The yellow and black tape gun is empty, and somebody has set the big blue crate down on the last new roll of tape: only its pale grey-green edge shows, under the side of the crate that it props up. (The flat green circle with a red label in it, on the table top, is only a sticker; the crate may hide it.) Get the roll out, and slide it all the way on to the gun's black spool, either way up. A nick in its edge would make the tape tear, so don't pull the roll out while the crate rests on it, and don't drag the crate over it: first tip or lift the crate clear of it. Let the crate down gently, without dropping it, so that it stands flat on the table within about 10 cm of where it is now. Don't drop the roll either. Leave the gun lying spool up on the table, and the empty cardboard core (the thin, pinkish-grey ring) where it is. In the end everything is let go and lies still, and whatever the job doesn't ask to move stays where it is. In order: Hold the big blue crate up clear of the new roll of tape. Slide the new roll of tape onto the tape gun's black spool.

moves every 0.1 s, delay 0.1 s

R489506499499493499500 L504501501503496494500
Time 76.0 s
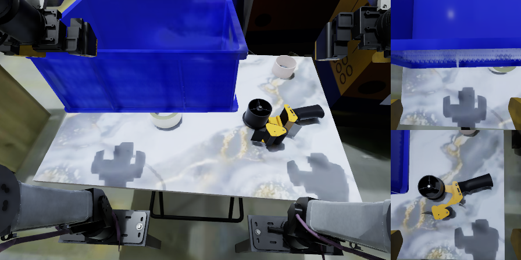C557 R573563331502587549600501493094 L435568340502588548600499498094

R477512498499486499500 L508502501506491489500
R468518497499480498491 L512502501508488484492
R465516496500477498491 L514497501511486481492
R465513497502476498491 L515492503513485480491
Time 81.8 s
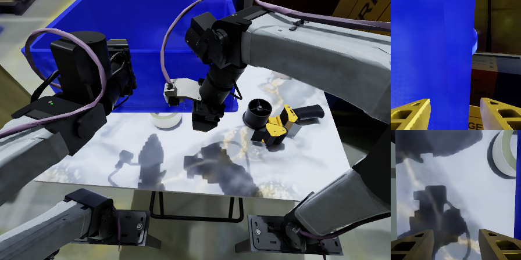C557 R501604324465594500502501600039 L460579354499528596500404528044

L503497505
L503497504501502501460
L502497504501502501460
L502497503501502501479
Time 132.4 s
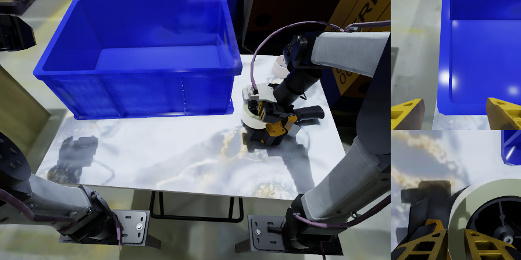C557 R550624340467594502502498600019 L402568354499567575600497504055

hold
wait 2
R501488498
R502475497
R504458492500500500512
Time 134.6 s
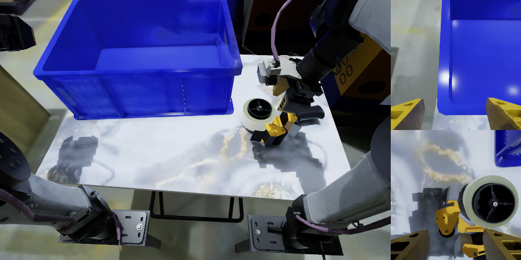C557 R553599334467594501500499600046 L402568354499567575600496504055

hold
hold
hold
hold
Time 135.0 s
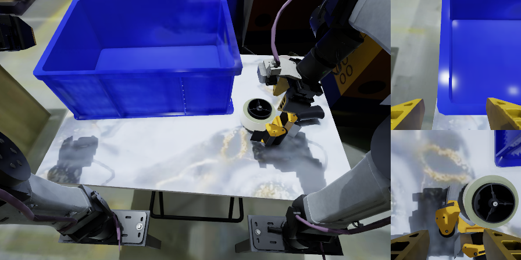C557 R553599334467594501500499600046 L402568354499567575600496504055

hold
hold
hold
hold
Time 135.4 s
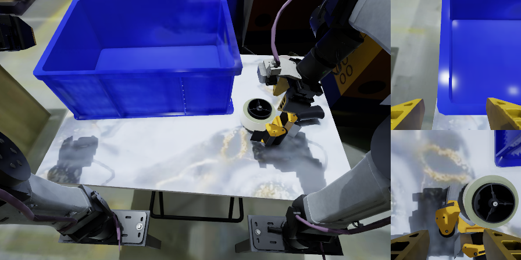C557 R553599334467594501500499600046 L402568354499567575600496504055

hold
hold
hold
hold
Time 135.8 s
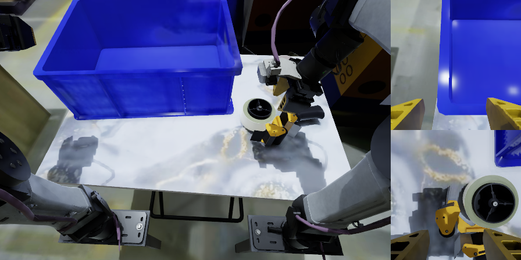C557 R553599334467594501500499600046 L402568354499567575600496504055

done
